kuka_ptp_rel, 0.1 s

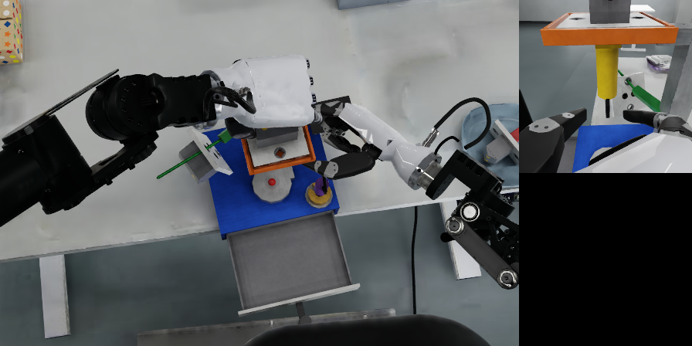R joints 35 -27 31 78 -64 -2 9, 418 -40 207, -15 97 -17, 99 15 -1, 33, tips -15 117 192, -16 177 201, -26 128 150, -48 134 144, -69 139 137. L joints -99 25 3 -79 106 -14 -26, 414 -1 303, -19 -5 -98, 19 -98 2, 51, tips 57 120 194, 59 192 202, 60 136 146, 80 139 136, 101 145 128. Camera 95 35 1181, 29 -1 -96, -5 -100 0

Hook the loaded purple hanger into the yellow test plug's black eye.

R: PTP_REL {A1 -0.41, A2 -0.49, A3 -0.03, A4 -0.03, A5 -0.26, A6 -0.21, A7 0.24}
R: GRIP(39.0)
L: GRIP(34.3)
